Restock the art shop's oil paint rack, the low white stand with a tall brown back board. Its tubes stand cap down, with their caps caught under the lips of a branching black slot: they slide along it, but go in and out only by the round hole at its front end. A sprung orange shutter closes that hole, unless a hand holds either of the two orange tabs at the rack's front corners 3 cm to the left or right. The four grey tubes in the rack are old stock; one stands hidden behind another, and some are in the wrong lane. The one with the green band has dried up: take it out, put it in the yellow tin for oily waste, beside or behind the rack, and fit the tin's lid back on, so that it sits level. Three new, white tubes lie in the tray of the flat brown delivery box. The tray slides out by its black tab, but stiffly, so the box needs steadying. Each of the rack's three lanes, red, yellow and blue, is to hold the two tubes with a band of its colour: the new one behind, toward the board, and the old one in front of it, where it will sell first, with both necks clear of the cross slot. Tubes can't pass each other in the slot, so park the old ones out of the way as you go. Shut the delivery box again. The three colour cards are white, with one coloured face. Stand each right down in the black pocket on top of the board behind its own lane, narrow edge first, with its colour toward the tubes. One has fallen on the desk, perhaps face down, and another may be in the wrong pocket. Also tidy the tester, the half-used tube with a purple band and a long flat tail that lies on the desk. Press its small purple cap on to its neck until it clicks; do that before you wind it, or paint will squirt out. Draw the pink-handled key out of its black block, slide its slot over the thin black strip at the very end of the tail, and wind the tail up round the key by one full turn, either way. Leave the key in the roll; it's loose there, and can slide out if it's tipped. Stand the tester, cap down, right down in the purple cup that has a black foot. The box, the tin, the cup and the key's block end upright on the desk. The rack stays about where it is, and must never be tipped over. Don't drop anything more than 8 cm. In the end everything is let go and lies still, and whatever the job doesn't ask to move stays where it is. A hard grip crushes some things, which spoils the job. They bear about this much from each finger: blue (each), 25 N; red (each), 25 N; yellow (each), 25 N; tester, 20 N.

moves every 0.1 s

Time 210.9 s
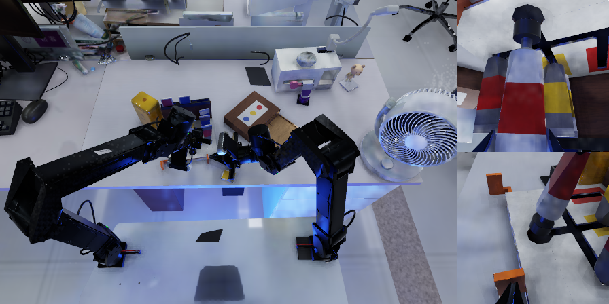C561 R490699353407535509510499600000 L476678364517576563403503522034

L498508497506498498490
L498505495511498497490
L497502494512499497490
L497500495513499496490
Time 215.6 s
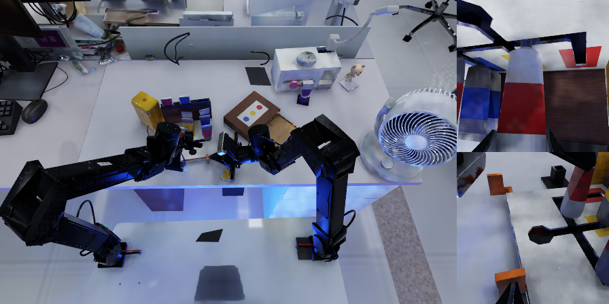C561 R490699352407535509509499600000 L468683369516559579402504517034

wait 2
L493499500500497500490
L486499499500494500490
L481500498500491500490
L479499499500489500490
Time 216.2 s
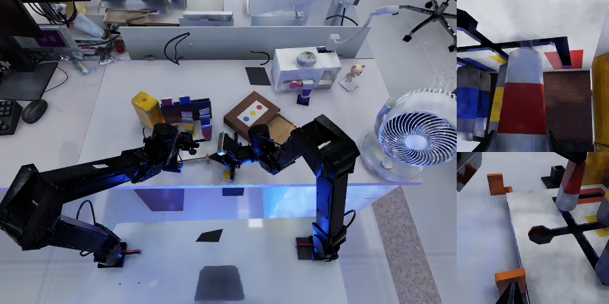C561 R490699352407535509509499600000 L464683368512559580401505511034

L478499499500489500490
L478499498500489501490
L484499500501492501490
L491499501501496501490
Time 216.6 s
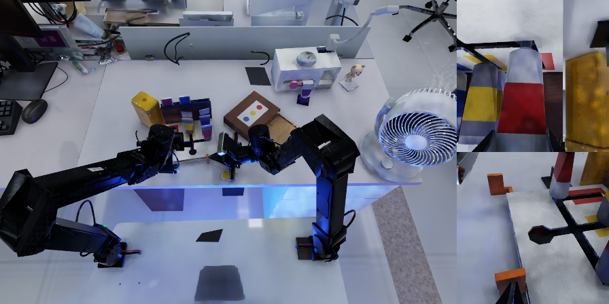C561 R490699352407535509509499600000 L459683367505560580400504503034

L495499510
L496499518
L497498523
L497498524
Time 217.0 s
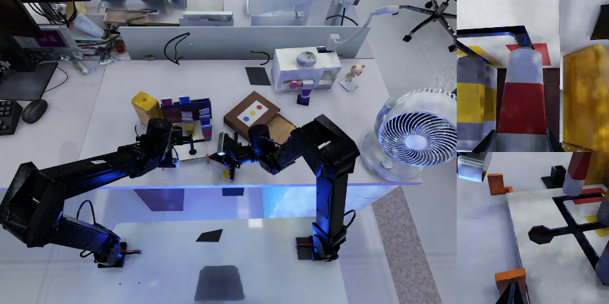C561 R490699352407535509509499600000 L457683373504560580400504501034

R511500502 L497499524
R520500503 L498499522
R519499504 L499499515
R515496505 L499499510
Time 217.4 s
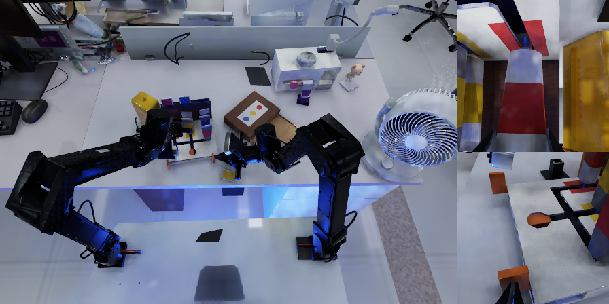C561 R495699353407535508509501600000 L456683379503560580400504501034

R514494505 L500499509
R514494506 L500499509
R512495505502500499500 L500499508
R511496505 L500499506
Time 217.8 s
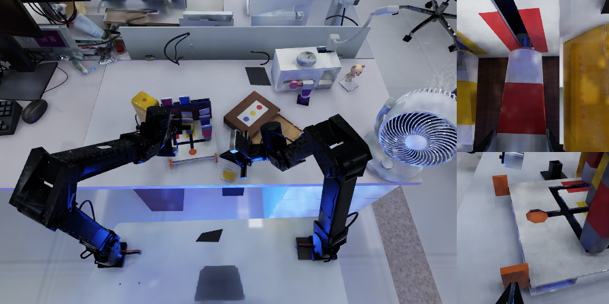C561 R499697353406534506507501600000 L455683382503560580400504501034

R510496505 L500499506
R509496506 L500499506
R510495506 L500499506
R509496506 L501499505
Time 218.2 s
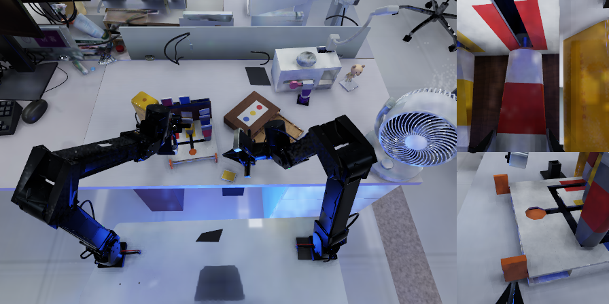C561 R501696353406535506507501600000 L455683383503560580400504501034

R506498505 L501499504
R503499505 L501499503
R502499505 L501499502
R503499505
R503499505
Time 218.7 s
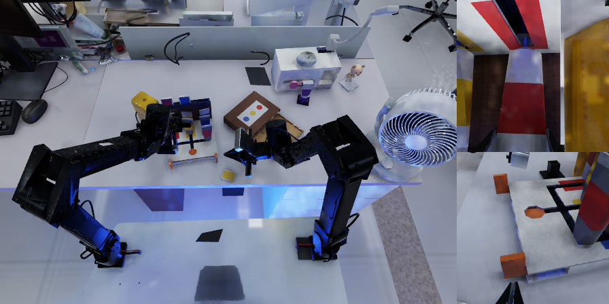C561 R502696354406535506507501600000 L455683383503560580400504501034

R502499504
R501499503
R501499503
R501500502
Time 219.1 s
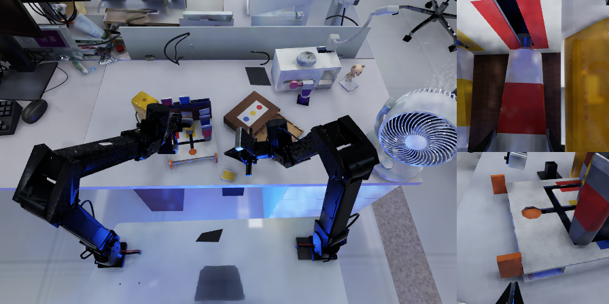C561 R502696354406535507508500600000 L455683384503560580400504501034

hold
hold
hold
hold
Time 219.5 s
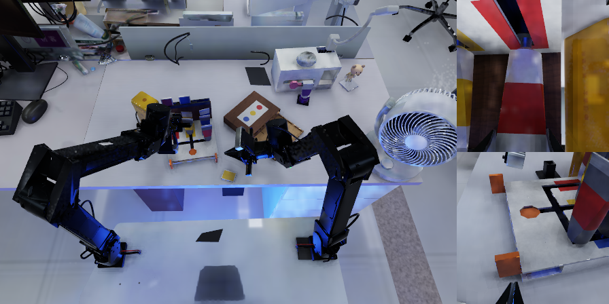C561 R502696355407535508508499600000 L455683384503560580400504501034

L500499500501499500517
L500499500501499500517
L499500500500499500511
L499504497
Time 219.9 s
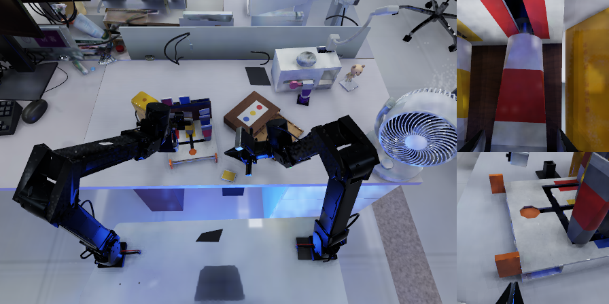C561 R503696355407535508508499600000 L455682385502558582400504500050

L499505497
L499504498
L499503498
L499493485
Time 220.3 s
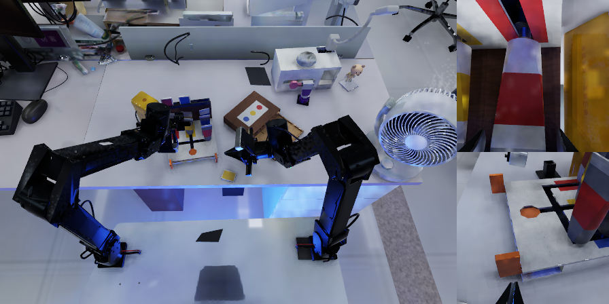C561 R503696355407535508508499600000 L455682383502559581400504500050

L498483473499499499500
L502479476497490487500
L505483484495481476500
L509489490493475470500
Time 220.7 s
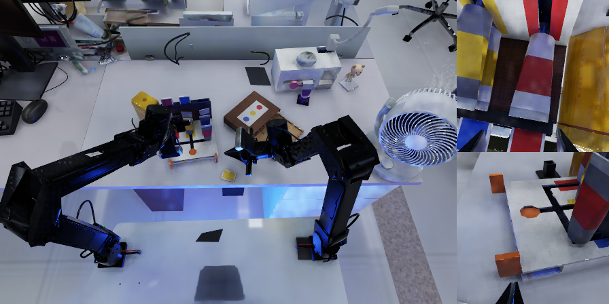C561 R503696355407535508508499600000 L457675376502561579404522486050

L510490493494472468500
L510492495494470468500
L510495495494470468500
L511496495495469469500
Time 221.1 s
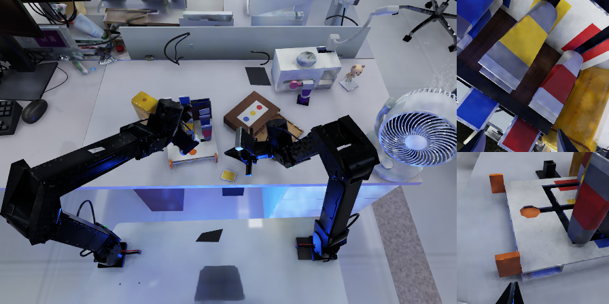C561 R503696355407535508508499600000 L462672374499565576430554453050

L512496495496469469500
L513497495497468469500
L513497495497468469500
L513498495498468470500
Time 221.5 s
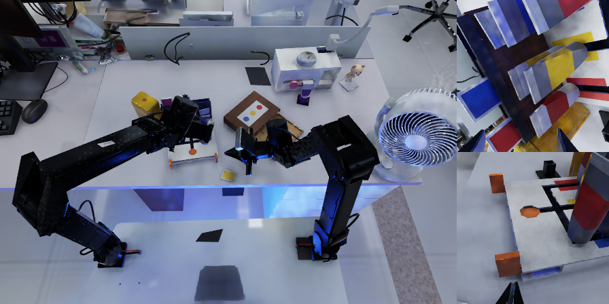C561 R503696355407535508508499600000 L468670372495568573478571433050

L512499495499467470500
L513500495499467470500
L513500495500466471500
R511500501499504499500 L513501495501466471500
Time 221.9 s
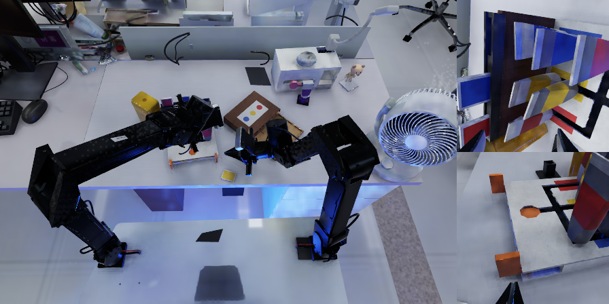C561 R503696355407535508509499600000 L475671371490570570531569435050

R523500502499508498500 L513503495502466472500
R542498504498514496500 L512503495503466472500
R554497504497517495500 L512504495504466472500
R560497503497517495500 L512505496505466472500
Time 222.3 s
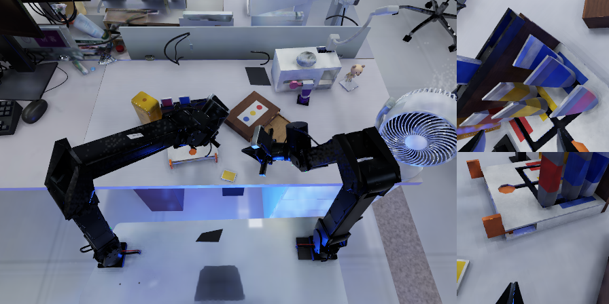C561 R520694357412539525527500596000 L481672369486571569575553461050

R560498502496516495500 L512505496506465472500
R560499500496515495500 L511506497507465472500
R559499499496514496500 L510507497507466472500
R558502497496514496500 L509508497508466473500
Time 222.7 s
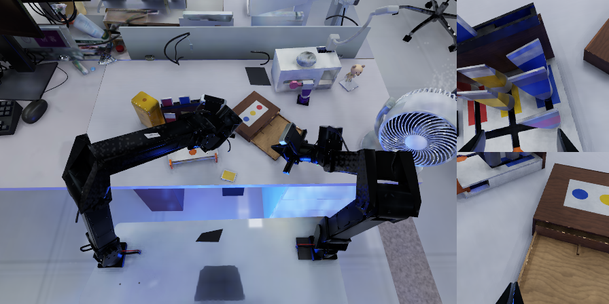C561 R545693360423547543549500587000 L487676368481571568597524501050

R557504497496514496500 L509509497509466473500
R551508499497514497500 L504512504508474480500
R546512500497513497500 L499514511506483487500
R531512500498509498500 L495514517504491494500
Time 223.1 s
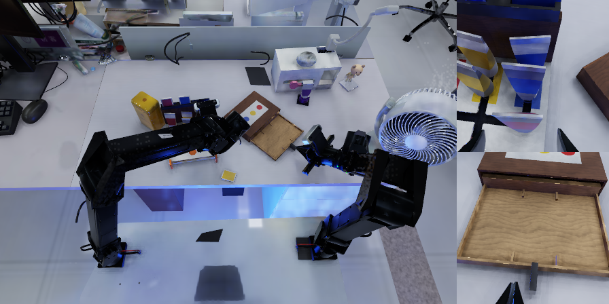C561 R565696360436552556565499576000 L489681369478570568595500530050

R520511499498506499500 L493514519503496498500
R508505500 L495509512
R502503500 L498503505
hold
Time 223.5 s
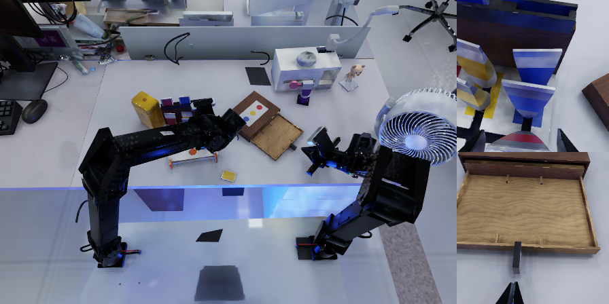C561 R568697361438553558568499573000 L487684373478569569594498533050

hold
hold
L499500500500500501492
L499500500500500501492
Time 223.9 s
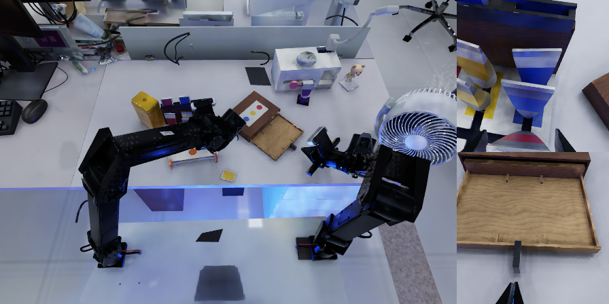C561 R568698361438553558568499573000 L487684373478569569595498532047

L499500500500500501484
L499500500500500501484
L499500500500499501484
L499500500500499501484
